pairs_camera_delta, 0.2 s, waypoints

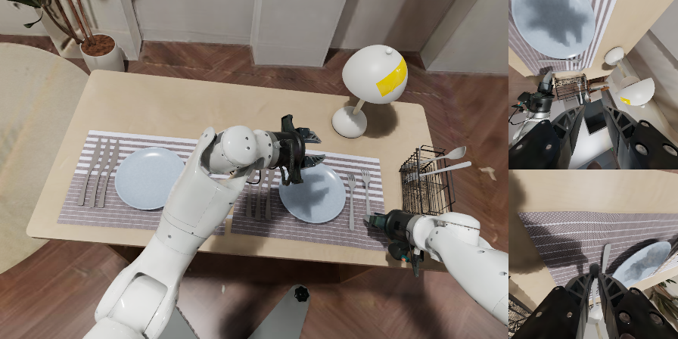R 324 136 890, -36 -5 93, -90 -23 -36, 13. L 153 -48 732, 79 -7 61, -16 -98 10, 28. Camera 849, 9 -47 -88

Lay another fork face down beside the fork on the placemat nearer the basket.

R: position x=+0 y=+2 z=+2 rotation rx=-0.1 ry=-0.1 rz=+0.3 grip=-13 | L: position x=+1 y=-1 z=+0 rotation rx=+0.0 ry=-0.1 rz=-0.3 grip=+1
